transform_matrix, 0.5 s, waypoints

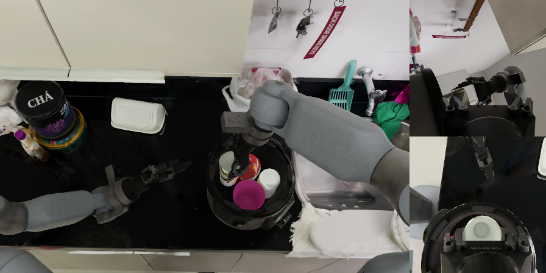R 419 -48 454, -3 25 -97, 99 13 0, 65. L 415 76 477, 29 -82 50, -36 39 85, 80. Camera 29 10 1308, 49 1 -87, 5 -100 2
right matrix: -0.122 0.992 -0.033 0.419 0.961 0.126 0.247 -0.048 0.249 -0.001 -0.968 0.454; gripper: 0.065
left matrix: 0.888 -0.361 0.286 0.415 0.422 0.386 -0.820 0.076 0.186 0.849 0.495 0.477; gripper: 0.080

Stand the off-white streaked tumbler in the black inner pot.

right matrix: -0.127 0.991 -0.040 0.417 0.959 0.133 0.251 -0.044 0.254 -0.007 -0.967 0.398; gripper: 0.044
left matrix: 0.885 -0.360 0.293 0.415 0.426 0.378 -0.822 0.076 0.185 0.853 0.488 0.477
